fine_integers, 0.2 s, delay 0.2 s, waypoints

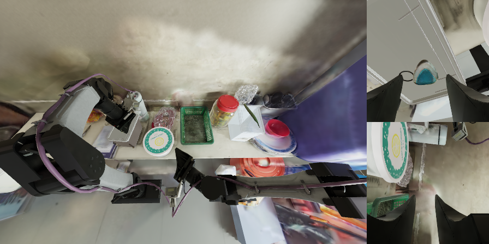R 132 36 175, 60 79 -10, 6 9 99, 27. L 271 322 159, 11 -9 -99, -56 -83 1, 60. Camera 0 14 626, 55 -1 -84, -2 -100 1
13231,3607,17508,6501,19539,17552,2669,27070,32242,15866,29460,-9028,2062,5996

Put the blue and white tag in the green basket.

13189,3607,17508,6422,19652,17608,2724,26982,32346,15875,29461,-8947,2149,5624
